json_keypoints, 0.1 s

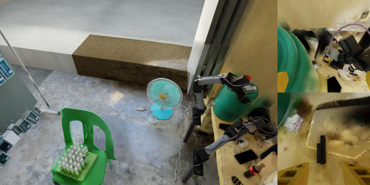R 425 151 42, 20 58 -79, 94 -35 -1, 41. L 272 178 404, 83 1 -56, 0 -100 -2, 94. Camera -363 -806 1328, -15 67 -73, 98 22 0
{"right": {"points": [400.7, 81.7, 136.5, 396.9, 161.8, 42.3, 453.7, 140.7, 41.5]}, "left": {"points": [173.2, 176.5, 472.0, 272.4, 120.6, 403.4, 272.2, 235.0, 405.2]}}

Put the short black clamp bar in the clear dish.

{"right": {"points": [398.4, 90.2, 136.2, 392.2, 171.8, 43.2, 450.1, 152.5, 42.5]}, "left": {"points": [173.2, 176.5, 472.1, 272.5, 120.7, 403.6, 272.1, 235.1, 405.4]}}
